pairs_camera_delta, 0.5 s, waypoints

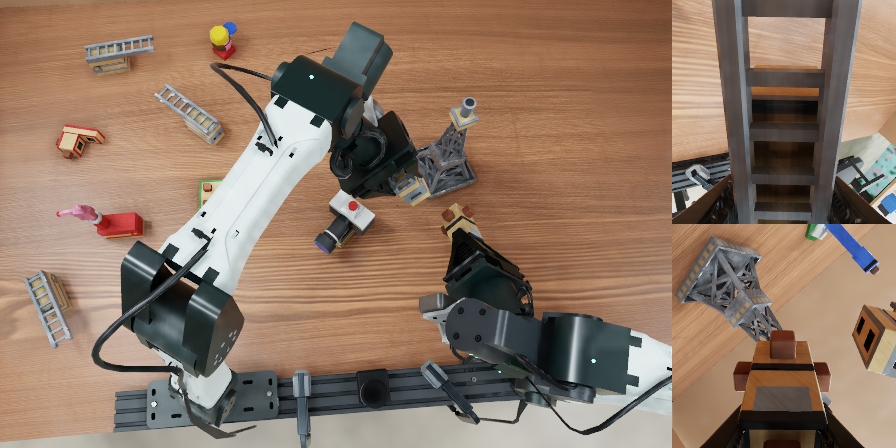R 181 24 723, -17 -70 69, -76 -35 -54, 31. L 91 -60 713, 59 35 73, 77 -52 -37, 31. Camera 883, -1 -31 -95

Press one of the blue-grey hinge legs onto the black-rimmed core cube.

R: position x=-3 y=-3 z=-5 rotation rx=+1.1 ry=-1.3 rz=+1.6 grip=-16 | L: position x=+17 y=+16 z=-23 rotation rx=-2.7 ry=+6.3 rz=-2.1 grip=-15
